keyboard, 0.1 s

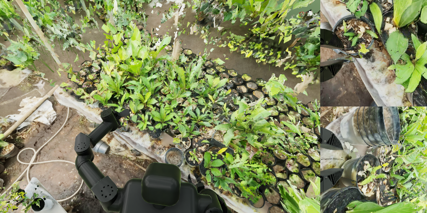R 250 1396 313, -15 43 89, 99 0 16, 37. L -326 1300 693, 5 98 21, 40 17 -90, 23. Camera 1504, 1 83 56, 100 -1 0

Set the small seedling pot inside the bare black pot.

L> d2 r5 s6
